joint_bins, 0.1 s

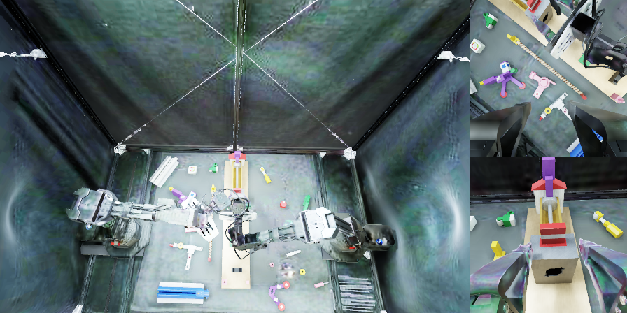R joints 7 33 3 -73 84 130, 139 -10 126, 95 2 -31, 2 -100 0, 50. L joints -7 -2 -8 13 95 -44, 5 114 279, 21 -8 -97, -77 -63 -11, 44. Camera -208 17 1216, 45 -1 -89, 2 -100 2

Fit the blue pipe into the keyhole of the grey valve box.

128 128 128 128 128 128 215 123 127 135 125 124 129 189
